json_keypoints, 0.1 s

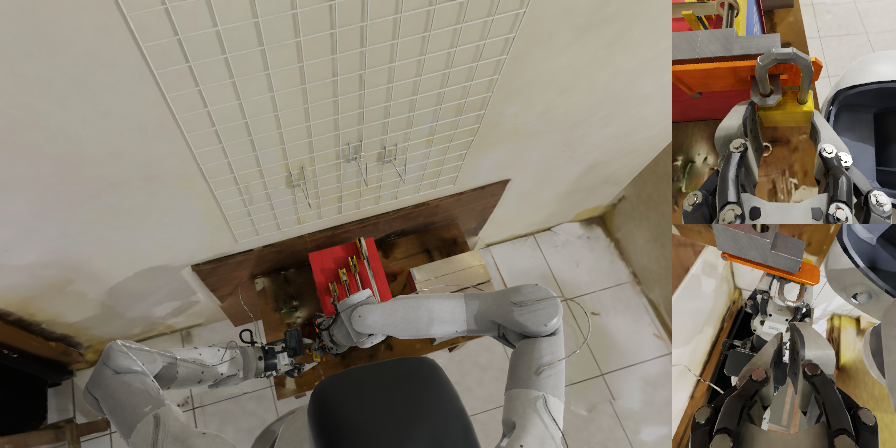R 282 87 260, -3 37 -93, -87 -47 -16, 3. L 277 111 140, 18 -88 -44, -98 -21 1, 43. Camera 54 43 1481, 41 1 -91, 0 -100 -1
{"right": {"points": [286.1, 42.2, 370.9, 292.2, 92.4, 261.5, 272.4, 81.6, 257.8]}, "left": {"points": [255.4, 216.9, 192.5, 246.6, 105.0, 139.7, 308.1, 118.0, 139.4]}}

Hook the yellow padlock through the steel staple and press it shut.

{"right": {"points": [284.6, 44.6, 364.9, 289.7, 94.4, 255.3, 271.4, 84.4, 251.9]}, "left": {"points": [255.4, 216.8, 192.5, 267.6, 109.4, 139.6, 287.2, 113.5, 139.5]}}
